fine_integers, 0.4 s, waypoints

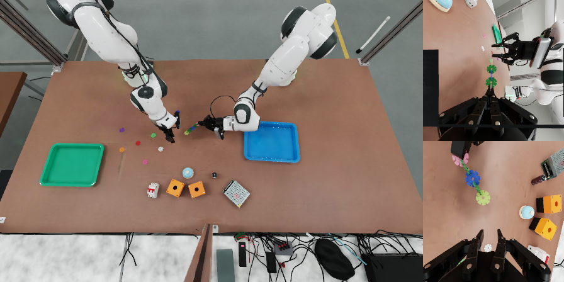R 494 -215 99, 28 14 -95, 93 21 31, 38. L 398 -54 106, -17 -93 -32, -29 -26 92, 2. Camera 848 29 1043, -34 -1 -94, 0 100 -1
49432,-21467,9890,18363,23373,4388,3813,39835,-5364,10611,18560,-3955,357,204

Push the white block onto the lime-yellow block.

50748,-24480,8841,22949,19800,3129,3759,39197,-4951,10662,20164,-5434,1790,0
